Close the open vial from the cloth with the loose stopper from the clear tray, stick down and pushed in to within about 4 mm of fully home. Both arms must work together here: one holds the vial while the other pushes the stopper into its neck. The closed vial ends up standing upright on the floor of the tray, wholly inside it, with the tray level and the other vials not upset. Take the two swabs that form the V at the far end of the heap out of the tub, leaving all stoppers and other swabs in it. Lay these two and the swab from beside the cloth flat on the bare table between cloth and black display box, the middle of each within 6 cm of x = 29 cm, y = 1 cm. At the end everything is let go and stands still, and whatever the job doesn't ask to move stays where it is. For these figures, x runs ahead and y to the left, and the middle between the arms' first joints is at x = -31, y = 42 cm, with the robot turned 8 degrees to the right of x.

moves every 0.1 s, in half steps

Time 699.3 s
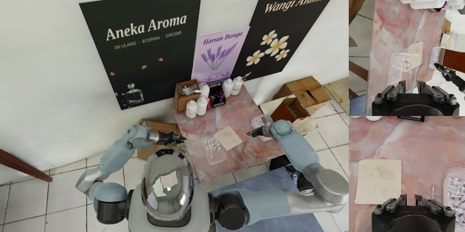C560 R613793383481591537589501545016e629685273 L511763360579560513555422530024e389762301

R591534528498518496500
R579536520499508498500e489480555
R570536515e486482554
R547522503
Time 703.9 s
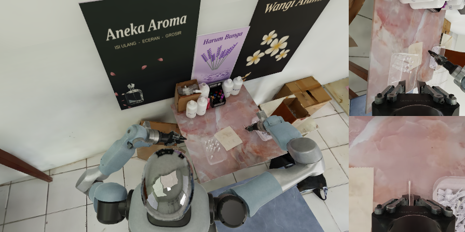C560 R617811400484591538592499540006e620683303 L511763360579560513555422530024e389762301

R496506495498500501491
R498504496
R500504496
R500504496
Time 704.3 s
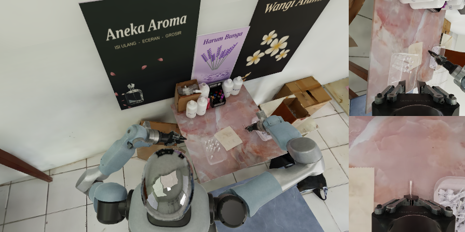C560 R617811400484591538592500540002e620683303 L511763360579560513555422530024e389762301

R500504496
R500502496
R500502496
R500502496
R500502496
R500502496
R499502498
R499502498
R499490498
R497478499
R471454519500502500498
R447436538503504501498
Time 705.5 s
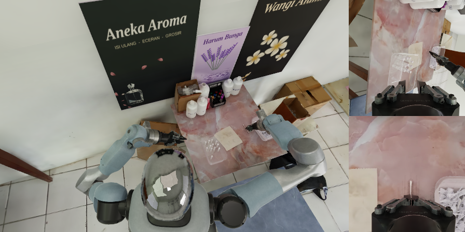C560 R614807400485592536592500538002e619681303 L511763360579560513555422530024e389762301

R407450562504510500498
R390478572503516501498
R372494571501514502498
R380498570503514501498
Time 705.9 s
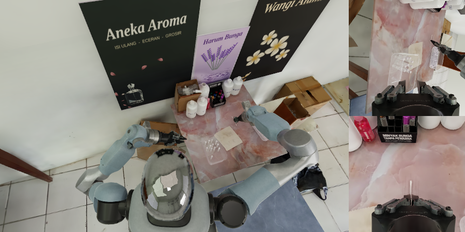C560 R594803414489592539596500527002e613679312 L511763360579560513555422530024e389762301

R392506562503512501498e441496576
R403514558500512500498e437498576
R447528538501506497498
R475540522
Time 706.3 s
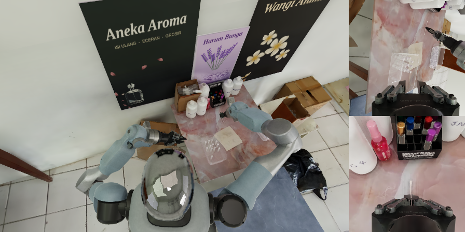C560 R577808422492592539598500521002e604681324 L511763360579560513555422530024e389762301

R498532510
R496514511e483500516
R496500511e487492510
R500498504
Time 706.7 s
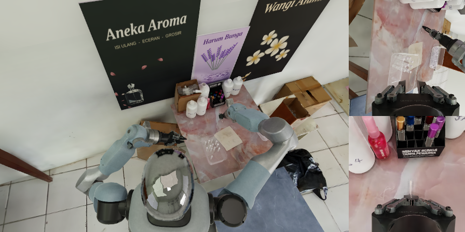C560 R577811423492591540598500521002e602682327 L511763360579560513555422530024e389762301

hold
hold
R501498502500502500514
R501498502500502500507
hold
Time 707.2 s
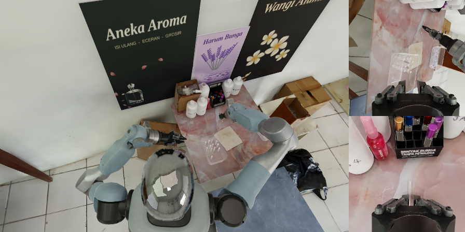C560 R577811423492591540598500520009e602682327 L511763360579560513555422530024e389762301

hold
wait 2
R498482501
R498464501
R532438499501496497500
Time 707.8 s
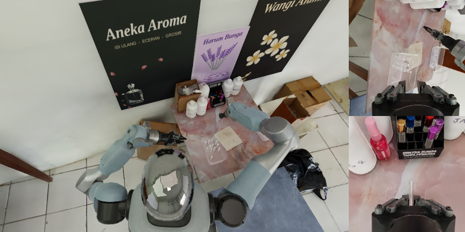C560 R577807422492592539598500522009e603679325 L511763360579560513555422530024e389762301

R564426492500494496500
R604440483501492493500e522450460
R617458477500488491500e517458464
R636466471499490487500
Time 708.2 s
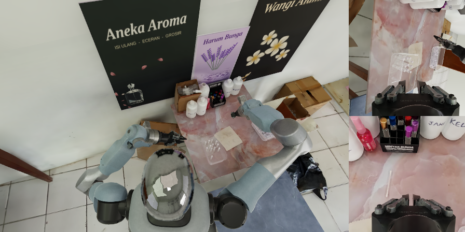C560 R596797417493593537595495530009e607671318 L511763360579560513555422530024e389762301

R636464476499490487500
R632464477498490490500
R632464477500490489500
R635470478500492489500
